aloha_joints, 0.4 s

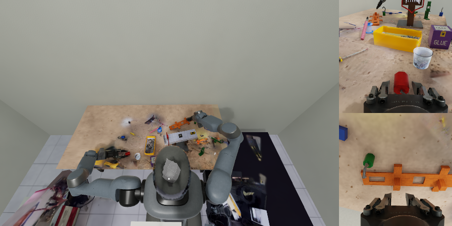R joints 32 61 -97 61 -71 21 2, 739 -158 71, 54 29 -79, -47 88 0, 30. L joints 33 -17 33 -54 -61 -36 75, 377 428 21, 27 -82 -50, -95 -32 0, 49. Camera -122 -9 1254, 62 3 -78, 1 -100 -3
[0.574, -0.299, 0.579, -0.936, -1.068, -0.621, 1.309, 0.47, 0.556, 1.070, -1.695, 1.070, -1.243, 0.362, 0.040, 0.29]

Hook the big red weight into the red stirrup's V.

[0.575, -0.303, 0.583, -0.946, -1.060, -0.619, 1.291, 0.08, 0.556, 1.070, -1.695, 1.070, -1.243, 0.362, 0.040, 0.30]
